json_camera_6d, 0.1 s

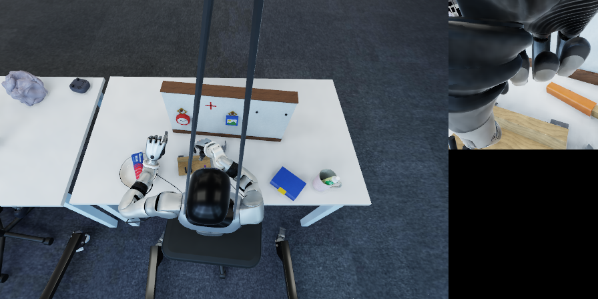R -120 28 1079, -49 69 53, -54 -72 44, 38, tips -39 68 132, -37 119 130, -32 75 77, -47 78 73, -57 81 60. L -251 -59 989, 42 -68 60, 24 -55 -80, 32, tips 13 75 132, 11 120 131, 14 81 76, 29 84 75, 42 84 66. Camera 1057, 2 -48 -88
{"right": {"position": [-0.120, 0.028, 1.079], "rotation": [-0.688, 0.070, -0.723, -0.537, -0.718, 0.442], "gripper": 0.038, "thumb": [-0.039, 0.068, 0.132], "index": [-0.037, 0.119, 0.130], "middle": [-0.032, 0.075, 0.077], "ring": [-0.047, 0.078, 0.073], "little": [-0.057, 0.081, 0.060]}, "left": {"position": [-0.251, -0.059, 0.989], "rotation": [-0.874, -0.481, 0.068, 0.241, -0.551, -0.799], "gripper": 0.032, "thumb": [0.013, 0.075, 0.132], "index": [0.011, 0.120, 0.131], "middle": [0.014, 0.081, 0.076], "ring": [0.029, 0.084, 0.075], "little": [0.042, 0.084, 0.066]}}

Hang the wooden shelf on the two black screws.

{"right": {"position": [-0.140, 0.042, 1.097], "rotation": [-0.739, 0.013, -0.674, -0.492, -0.693, 0.526], "gripper": 0.036, "thumb": [-0.038, 0.068, 0.132], "index": [-0.037, 0.120, 0.130], "middle": [-0.032, 0.075, 0.077], "ring": [-0.047, 0.078, 0.073], "little": [-0.057, 0.081, 0.060]}, "left": {"position": [-0.254, -0.062, 0.985], "rotation": [-0.875, -0.481, 0.052, 0.246, -0.536, -0.807], "gripper": 0.036, "thumb": [0.013, 0.075, 0.132], "index": [0.011, 0.120, 0.131], "middle": [0.014, 0.081, 0.076], "ring": [0.029, 0.084, 0.075], "little": [0.042, 0.084, 0.066]}}
